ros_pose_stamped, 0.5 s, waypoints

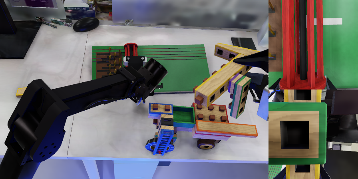R 340 -218 318, 41 87 -29, 23 21 95, 31. L 465 8 40, 62 9 -78, 14 -99 0, 51. Camera -10 8 700, 57 0 -82, 7 -100 5
right_pose: {position: {x: 0.3404, y: -0.2180, z: 0.3178}, orientation: {x: 0.221, y: 0.771, z: 0.590, w: 0.095}}
right_gripper: {position: 0.0313}
left_pose: {position: {x: 0.4653, y: 0.0084, z: 0.0396}, orientation: {x: -0.940, y: -0.066, z: -0.334, w: 0.025}}
left_gripper: {position: 0.0511}

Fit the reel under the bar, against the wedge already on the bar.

right_pose: {position: {x: 0.3400, y: -0.2178, z: 0.3174}, orientation: {x: 0.221, y: 0.771, z: 0.590, w: 0.094}}
right_gripper: {position: 0.0000}
left_pose: {position: {x: 0.4693, y: 0.0084, z: 0.0759}, orientation: {x: -0.940, y: -0.067, z: -0.334, w: 0.023}}
left_gripper: {position: 0.0105}
